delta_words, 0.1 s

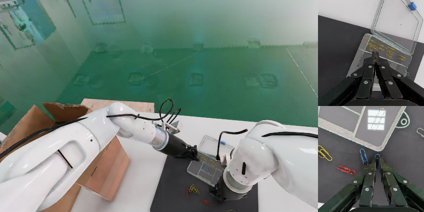R 147 694 129, 0 100 0, 99 0 -13, 7. L 80 677 274, 57 82 4, 82 -57 -4, 0. Camera 713, -9 76 65, 99 12 0

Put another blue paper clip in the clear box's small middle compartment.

R right 1 up 13 near 1 tipaway 0 close 7 L left 4 down 4 near 2 tipleft 1
